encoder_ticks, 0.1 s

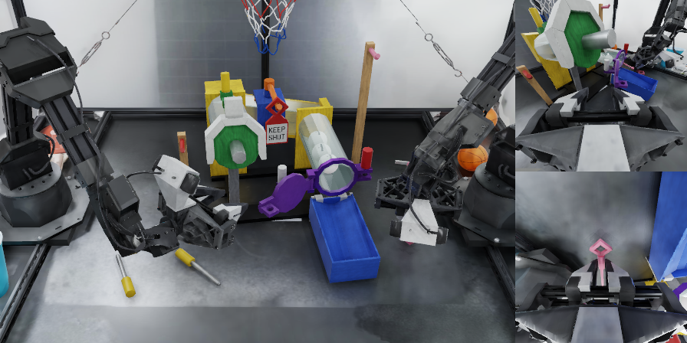R joints 29 -6 55 -19 56 -36, -39 -280 33, 33 -8 -94, 21 98 0, 14. L joints -44 24 28 81 82 -140, -93 64 130, 74 -65 -20, -66 -75 -1, 50. Camera -830 7 729, 81 1 -59, 1 -100 0
2375,1980,2670,1828,2689,1642,14,1552,2319,2364,2969,2976,457,50

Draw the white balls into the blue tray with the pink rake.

2477,1961,2601,1872,2778,1671,0,1552,2319,2364,2969,2976,457,50
